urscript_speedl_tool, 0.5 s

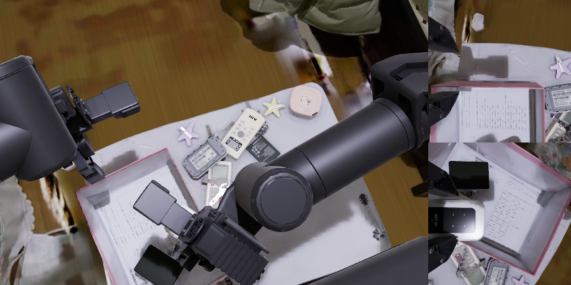R -37 761 69, -23 96 15, 56 0 83, 58. L -232 752 200, 0 100 -1, 46 -1 -89, 58. Camera 905, 0 95 30, 100 0 0

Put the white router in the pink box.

speedl(in_tool([0.023, -0.119, 0.033, 0.00, 0.00, -0.03]), a=5) # right
rq_move(157) # right
speedl(in_tool([0.000, 0.000, 0.000, 0.00, 0.00, 0.00]), a=5) # left
rq_move(116) # left
